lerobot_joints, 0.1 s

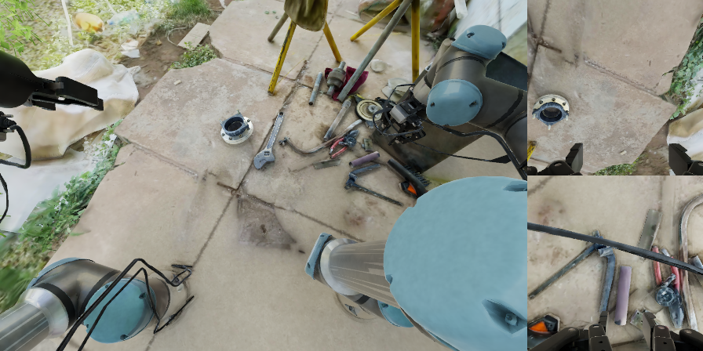R joints 59 -94 115 -111 -90 33, 443 -418 182, 1 0 -100, 90 44 1, 40. L joints 72 -125 112 -102 -83 -15, 375 359 407, 45 -1 -89, 2 100 0, 88. Camera 64 11 736, 41 -4 -91, -4 -100 2
{"right_j1.pos": 58.6, "right_j2.pos": -94.0, "right_j3.pos": 114.6, "right_j4.pos": -110.7, "right_j5.pos": -89.8, "right_j6.pos": 32.7, "right_grip.pos": 46, "left_j1.pos": 72.1, "left_j2.pos": -125.4, "left_j3.pos": 111.6, "left_j4.pos": -102.4, "left_j5.pos": -82.8, "left_j6.pos": -14.8, "left_grip.pos": 100}

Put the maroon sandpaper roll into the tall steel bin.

{"right_j1.pos": 58.7, "right_j2.pos": -84.4, "right_j3.pos": 120.9, "right_j4.pos": -126.1, "right_j5.pos": -90.0, "right_j6.pos": 37.8, "right_grip.pos": 46, "left_j1.pos": 72.1, "left_j2.pos": -125.4, "left_j3.pos": 111.6, "left_j4.pos": -102.4, "left_j5.pos": -82.8, "left_j6.pos": -14.8, "left_grip.pos": 100}
